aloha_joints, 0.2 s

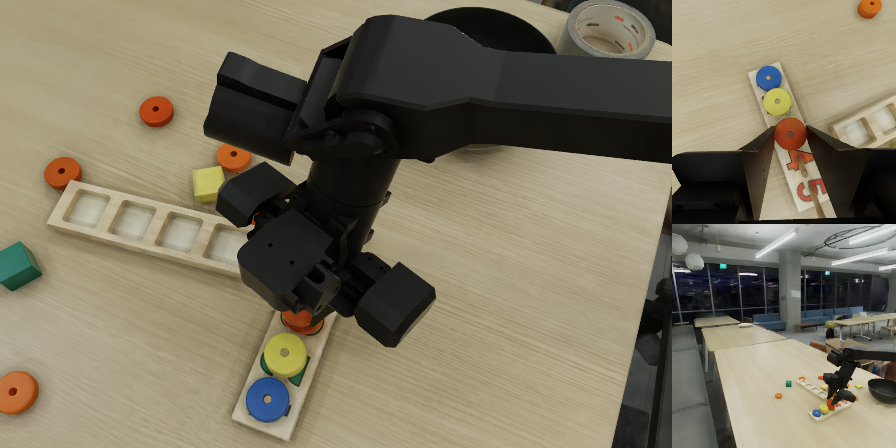R joints -12 135 123 -67 -23 -65, 503 -40 51, 25 35 -90, 82 -58 0, 33. Camera 456 129 549, 4 -44 -89, -100 -9 -1
[-0.213, 2.363, 2.143, -1.172, -0.403, -1.130, 0.38]

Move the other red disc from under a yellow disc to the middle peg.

[-0.212, 2.360, 2.121, -1.148, -0.404, -1.127, 0.31]
